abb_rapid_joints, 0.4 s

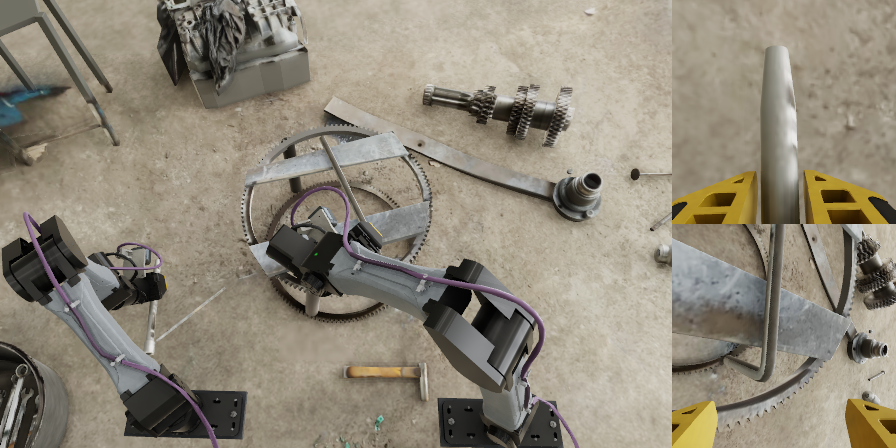R joints 57 114 79 -48 43 15, 304 -22 376, 62 -30 -73, 41 -67 62, 62. L joints 41 150 56 22 20 27, 309 480 83, 45 -6 -89, 16 -98 14, 19. Camera -40 -7 1205, 42 3 -90, 3 -100 -2
T_ROB_R: MoveAbsJ [56.6,113.7,78.6,-48.3,43.2,15.2], vmax, fine, tool0;
T_ROB_R: g_MoveTo 61.7;
T_ROB_L: MoveAbsJ [41.4,150.2,56.3,22.2,19.9,27.5], vmax, fine, tool0;
T_ROB_L: g_MoveTo 19.3;

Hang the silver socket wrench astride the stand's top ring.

T_ROB_R: MoveAbsJ [57.5,96.8,47.5,-20.2,37.8,-1.3], vmax, fine, tool0;
T_ROB_R: g_MoveTo 61.5;
T_ROB_L: MoveAbsJ [37.8,137.1,60.4,-7.7,17.7,18.5], vmax, fine, tool0;
T_ROB_L: g_MoveTo 0.0;
